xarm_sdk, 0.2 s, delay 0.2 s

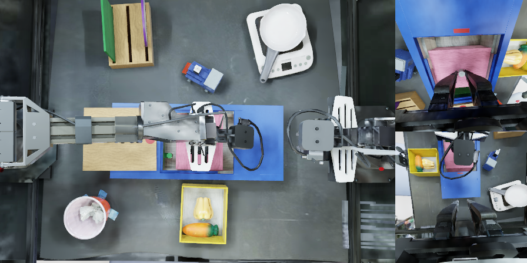R 2 -219 218, 0 45 -89, 100 -2 -1, 21. L 6 -12 86, -7 -7 -100, -100 2 7, 15. Camera -17 -1 848, 6 -1 -100, 0 -100 1
right.set_servo_cartesian([2.3, -219.1, 218.4, -179.1, -26.9, 88.4])
right.set_gripper_position(293)
left.set_servo_cartesian([5.8, -12.3, 85.8, 176.0, -3.9, -90.8])
left.set_gripper_position(215)

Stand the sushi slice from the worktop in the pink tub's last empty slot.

right.set_servo_cartesian([2.3, -219.1, 218.5, -179.1, -27.1, 88.4])
right.set_gripper_position(282)
left.set_servo_cartesian([11.6, -5.1, 86.9, 175.3, -4.5, -90.9])
left.set_gripper_position(0)
